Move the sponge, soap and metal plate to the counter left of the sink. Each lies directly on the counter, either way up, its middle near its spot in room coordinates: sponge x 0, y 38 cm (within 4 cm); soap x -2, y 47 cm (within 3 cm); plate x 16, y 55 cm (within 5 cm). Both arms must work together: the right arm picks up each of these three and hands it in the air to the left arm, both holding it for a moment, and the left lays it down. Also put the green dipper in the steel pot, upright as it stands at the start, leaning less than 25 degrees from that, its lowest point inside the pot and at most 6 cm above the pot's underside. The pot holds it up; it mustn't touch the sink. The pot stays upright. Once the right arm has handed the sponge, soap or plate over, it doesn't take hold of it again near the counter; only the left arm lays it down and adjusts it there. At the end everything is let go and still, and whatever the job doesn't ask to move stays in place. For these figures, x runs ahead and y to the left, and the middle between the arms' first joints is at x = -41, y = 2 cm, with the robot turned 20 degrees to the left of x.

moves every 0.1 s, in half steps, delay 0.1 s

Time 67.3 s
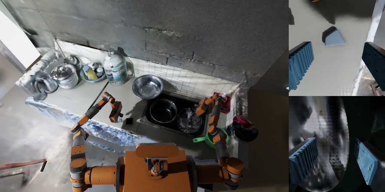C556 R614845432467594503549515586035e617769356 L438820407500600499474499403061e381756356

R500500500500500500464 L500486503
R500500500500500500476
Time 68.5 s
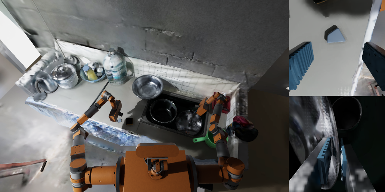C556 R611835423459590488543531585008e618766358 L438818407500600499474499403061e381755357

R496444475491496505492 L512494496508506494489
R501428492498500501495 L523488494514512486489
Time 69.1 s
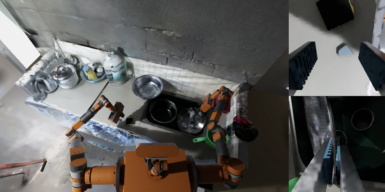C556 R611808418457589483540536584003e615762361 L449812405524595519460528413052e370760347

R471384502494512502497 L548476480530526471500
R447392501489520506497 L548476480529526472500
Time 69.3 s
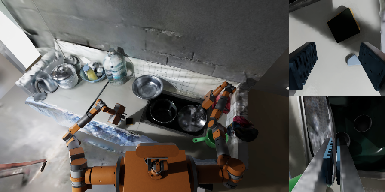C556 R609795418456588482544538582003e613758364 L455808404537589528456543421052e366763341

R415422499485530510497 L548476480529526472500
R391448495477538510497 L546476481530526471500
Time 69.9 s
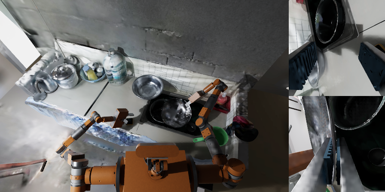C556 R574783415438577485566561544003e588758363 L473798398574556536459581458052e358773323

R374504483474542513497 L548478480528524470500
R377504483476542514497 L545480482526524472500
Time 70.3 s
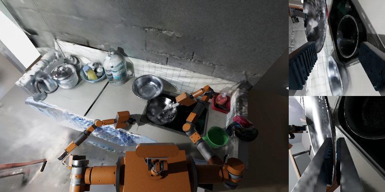C556 R549783412428569491568572513003e568762355 L481793394589533531472594481052e363781315

R468502495492512503497 L513496497508504494500
R490500497
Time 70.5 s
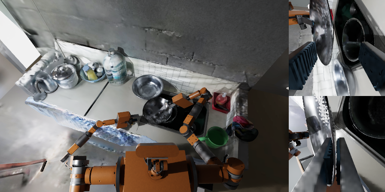C556 R545784411427568493567574507003e565762353 L483792394591529530474596485052e365783313

hold
hold
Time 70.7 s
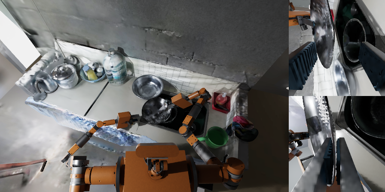C556 R545784411427568493567574507003e564762353 L483792394591529530474596485052e365784313

hold
L519504511500500500485
L539506523503500500485
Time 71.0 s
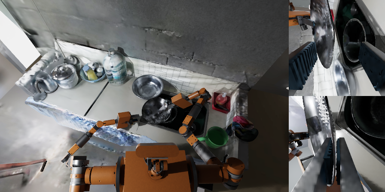C556 R545784411427568493567574507003e564762353 L484793395590530531474595485044e367784314

L550508524503500500493
L553510522
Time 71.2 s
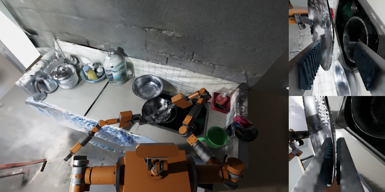C556 R545784411427568493567574507003e564762353 L489793398590529531474596486039e371785317

L548510518
L542510515
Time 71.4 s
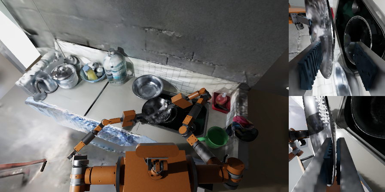C556 R545784411427568493567574507003e564762353 L495795400590529531474596486038e375787320

L523504507502500499462
L507498502502500499462
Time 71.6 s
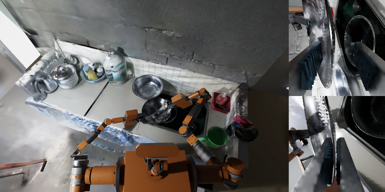C556 R545784411427568493567574507003e564762353 L498795401591529531474596486028e377787321

L500500500500500500473
L500500500500500500485
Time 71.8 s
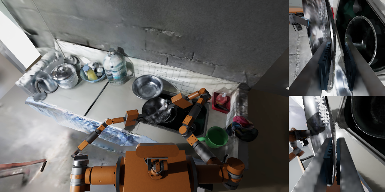C556 R545784411427568493567574507003e564762353 L498795401591528531475596487003e378788322

hold
hold
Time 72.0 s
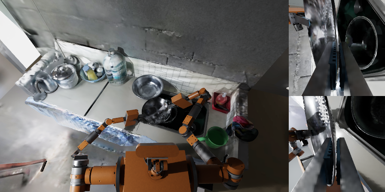C556 R545784411427568493567574507003e564762353 L498795401591528531475596486003e378788322

hold
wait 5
R503500500500500500540
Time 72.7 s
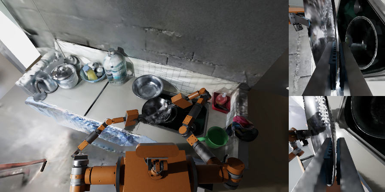C556 R545784411427568493567574507003e564762353 L498795401591528531475596486003e378788322

R502500499500500500540
R514488502500500500533 L475492494
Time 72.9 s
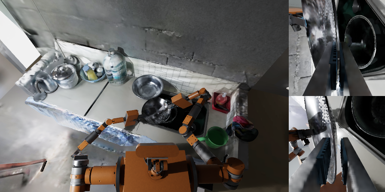C556 R545783411426567493567574507024e565762353 L498796401590529531473596487002e377788321

R525476503500500500520 L452486487
R542478498502504496508 L425494508497494505499
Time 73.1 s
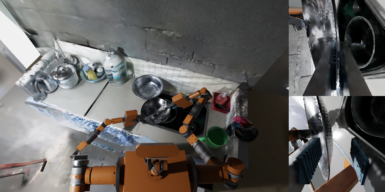C556 R548781411426567493567574507044e566762354 L493794399591529531474596487002e374786319

R553482489501508492500 L407502531495488509499
R561500474502516480500 L396504546494486512499
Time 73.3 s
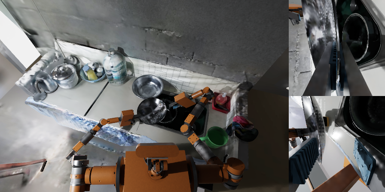C556 R553779410428569495569572505044e567762355 L483795403588533534471594484002e368783318

R569518461505524471500e511548468 L393506552494484512499e440450502
R571522454506528469500e514556463 L393506555494484512499
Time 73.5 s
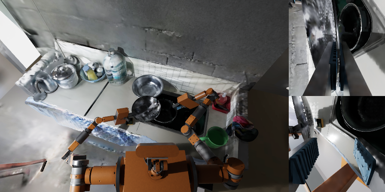C556 R561780406436577503577564499044e569766352 L472795408584537539468593480002e362779318

R572526453504526469500 L393508552493484513499
R572526453504526469500 L391504553494484512499
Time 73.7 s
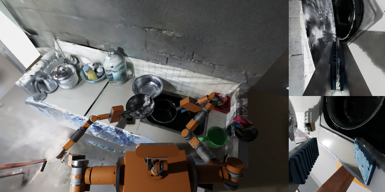C556 R569783401446584510583555492044e570772348 L460796414580543542464590476002e357773318

R572524453505528468500 L391506553494484512499
R571524451505526468500 L391506553494484512499
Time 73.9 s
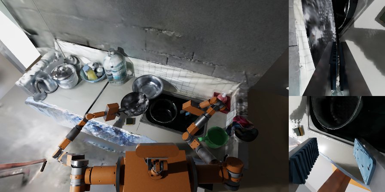C556 R577785396458589517588545483044e572777345 L449797419575547546462588472002e353769318

R571524451504526469500 L393504552494484512499
R571524451504526469500 L393508555494484512499
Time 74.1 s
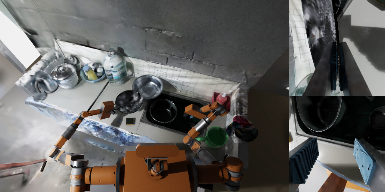C556 R584788391471593522590534475044e575782340 L437798425570552549459585468002e350765319

R571522451504526469500 L394512553496484511499
R571524451504526469500e514538453 L411540552496486511499
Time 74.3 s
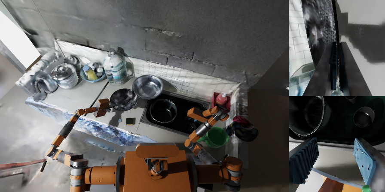C556 R592790386484595526591524465044e577786336 L425800431565556552458583463002e348763320

R571522451505526468500e512538447 L430566550496490508499e515504519
R568522451505524471500 L467586536497494502499
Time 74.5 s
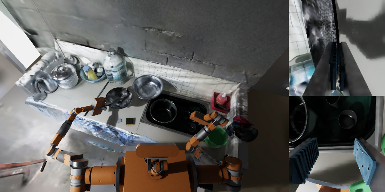C556 R600792380499596528589514456044e579790330 L417807437561559554456581461002e350763321

R570522450504526469500 L496600524
R567522452503524472500 L507576515
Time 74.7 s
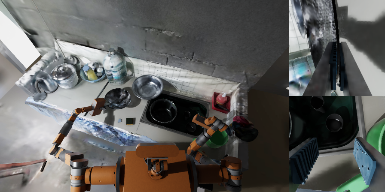C556 R608795375513595529585504447044e581795324 L416817439560559554456581461002e354767323

R559520456503520475500 L506548508
R545516464501516479500 L502532503
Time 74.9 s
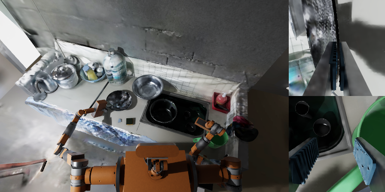C556 R615797371525592529580497440044e583798317 L417823440560559554456581460002e357770324

R529512475500512487500 L503528500
R516506488501506494500 L502514499500500500533
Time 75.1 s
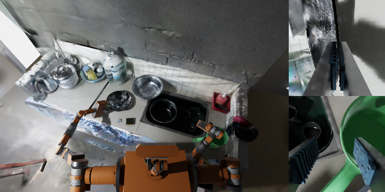C556 R618798368531591528577493436044e584800313 L417825441560558554457581460002e358771324

R503502498 L502502499500500500533
L500502500500500500524
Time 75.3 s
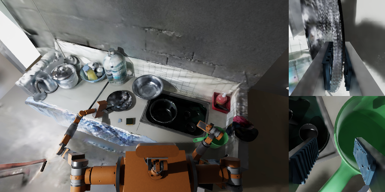C556 R619798368532590528576493436044e584800312 L417826441560559554457581460023e359772324

L500500500500500500511
hold
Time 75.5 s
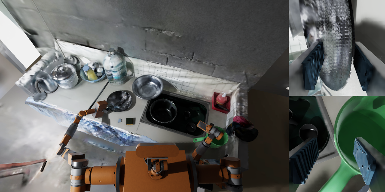C556 R619798368532590528576493436044e584800312 L417826441560559554457581461034e359772324

hold
R507516505500500500491 L486488488
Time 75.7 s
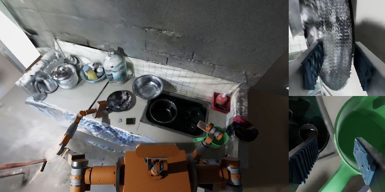C556 R619798368532590528576493436044e584801312 L417826441560559554457581461034e358772323

R512532511500500500491 L474476477
R512540511 L466468470
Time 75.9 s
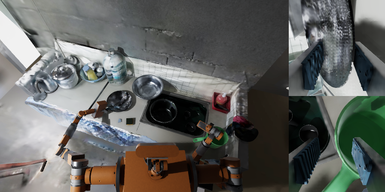C556 R620801369533590529577493436037e584801309 L415823438560559554456581461034e356770321

R514544512 L464464467
R513540510 L461450467
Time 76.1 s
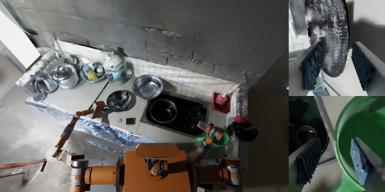C556 R622805371533590529577493436036e584802306 L411819435560559554457581461034e352768318

R510534510 L459440464
R507518505498500501463 L465450472
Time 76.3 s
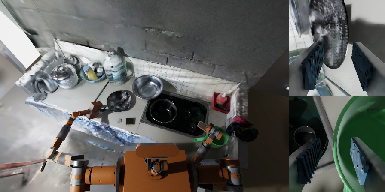C556 R623809372533590529577493436036e584803304 L407812431560558554457581461034e347764314

R502504499498500501463 L475464479
R500500500500500500474 L487484490
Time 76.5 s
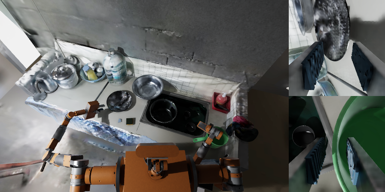C556 R623810372532590528576493436013e584803303 L404808429560558554457581461034e344762312

R500500500500500500486 L496498498
R500500500500500500494
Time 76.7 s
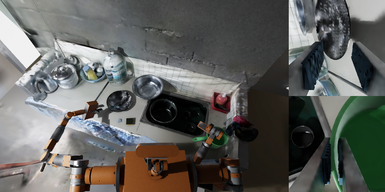C556 R624810372533590528576492436006e584803303 L403807429560559554456581461034e343761311

R498500501500500500494
R500500500500500500494
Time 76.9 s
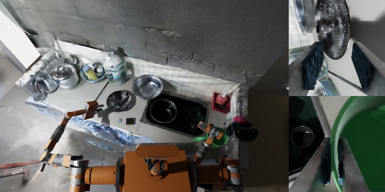C556 R624810372533590528576492436006e584803303 L403807429560559554456581461034e343761311

R497474500
R494450502
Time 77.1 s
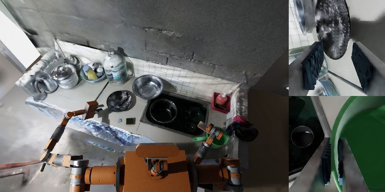C556 R623809371532591526577492436006e584802306 L403807429560559554456581461034e343761311

R481438515502494499495
R471434521500484497495
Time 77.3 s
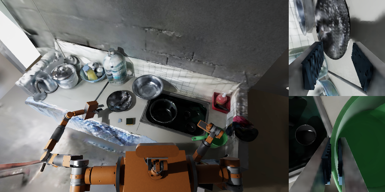C556 R621803372531591527577492437006e585801312 L403807429560559554456581461034e343761311

R437456537498464501495
R411480552497448502495
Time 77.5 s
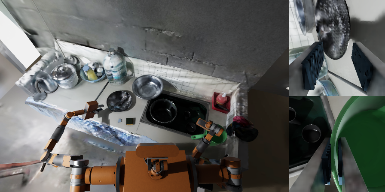C556 R615797376527591530584492447006e584799317 L403807429560559554456581461034e343761311

R401490553496444501495
R400492554496442501495
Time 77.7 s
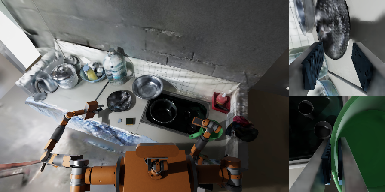C556 R604796381520592534594492466006e582797320 L403807429560559554456581461034e343761311

R398494555497442502495e461480525
R398494555497442502495e463476527
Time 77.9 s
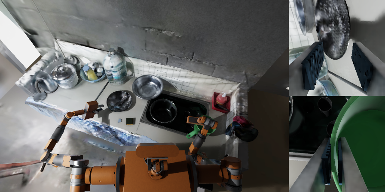C556 R593796388511593536599493488006e579795323 L403807429560559554456581461034e343761311

R396494552494442502495
R399492552494442502495
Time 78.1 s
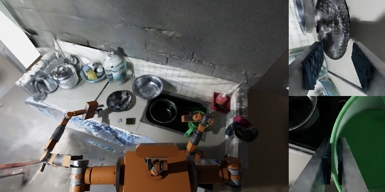C556 R581796393502594535599494510006e575792326 L403807429560559554456581461034e343761311

R400492554497444502495
R400494554497442502495
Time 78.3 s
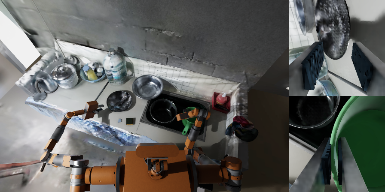C556 R570795399493594533595496531006e573789330 L403807429560559554456581461034e343761311

R399494552496442501495
R399492552496442501495
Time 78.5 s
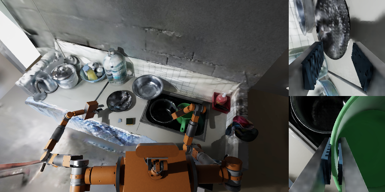C556 R559795405486595529586497552006e571785335 L403807429560559554456581461034e343761311

R399490552497442502495
R401492553497444502495
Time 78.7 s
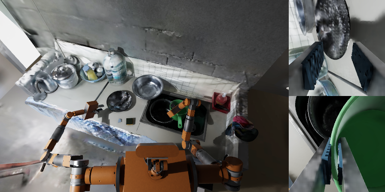C556 R548794411478595523572499569006e569780340 L403807429560559554456581461034e343761311

R405502550494446502495
R409514549494448502495e476440547
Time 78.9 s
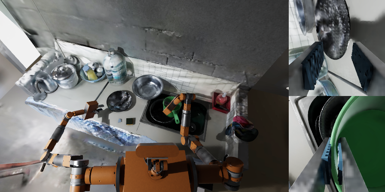C556 R537795416473595516556502583006e567774345 L403807429560559554456581461034e343761311

R450530530497470500495e484470518
R485542507497492500495
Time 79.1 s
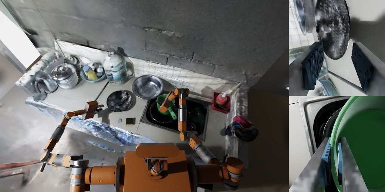C556 R529797420471595512544502590006e566771347 L403807429560559554456581461034e343761311

R498528501
R500506500
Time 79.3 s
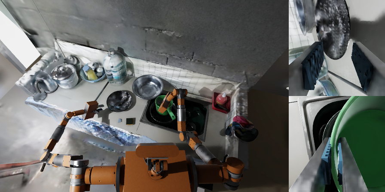C556 R530802420472595510545504589006e565771347 L403807429560559554456581461034e343761311

hold
hold
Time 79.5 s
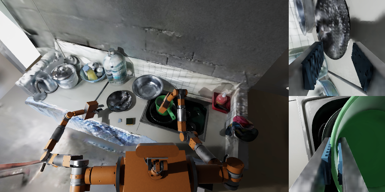C556 R530802420472595510545504589006e566772347 L403807429560559554456581461034e343761311

R500526503
R500554503499498498495
R500580500
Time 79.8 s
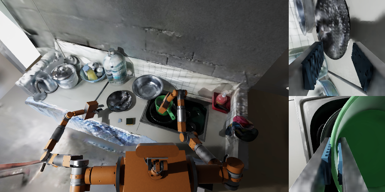C556 R529807420471595510544504590006e566773346 L403807429560559554456581461034e343761311

R501592502
R500596500496500498495
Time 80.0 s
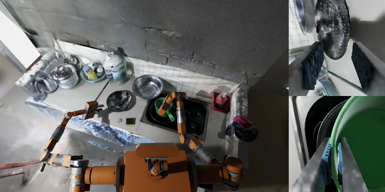C556 R529817421472595510545504589006e567776344 L403807429560559554456581461034e343761311

R499598498
R500582500
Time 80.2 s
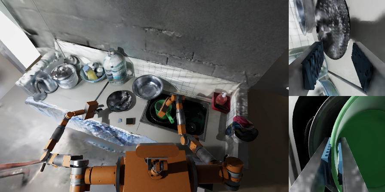C556 R529828421472596508545505589006e568778342 L403807429560559554456581461034e343761311

R502568499
R502546499
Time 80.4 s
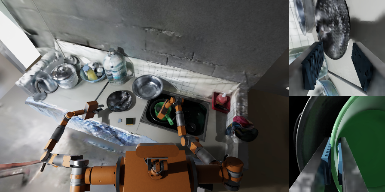C556 R529835421473596508545505589006e569779341 L403807429560559554456581461034e343761311

R502528499
R500520500
